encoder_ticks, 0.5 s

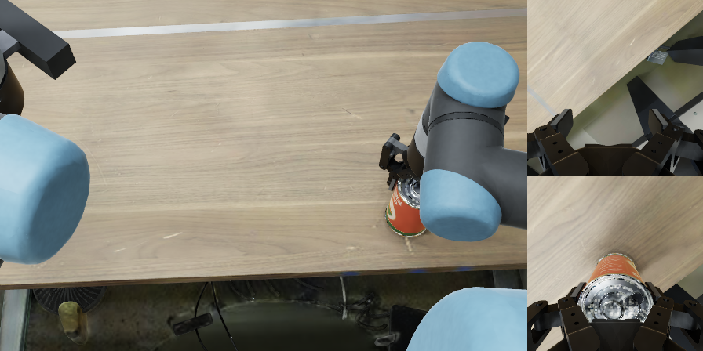R joints -196 -94 139 -135 -90 25, 374 -220 75, 0 0 -100, -66 -75 0, 64. L joints -205 -117 117 -89 -89 17, 325 251 307, 0 1 -100, -67 -75 -1, 85. Camera 7 20 869, 46 -3 -89, -6 -100 0
-187,983,3626,511,1024,2335,64,-284,713,3380,1030,1032,2240,85

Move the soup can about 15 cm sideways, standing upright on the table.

-188,920,3586,613,1024,2333,85,-284,713,3380,1030,1032,2240,85
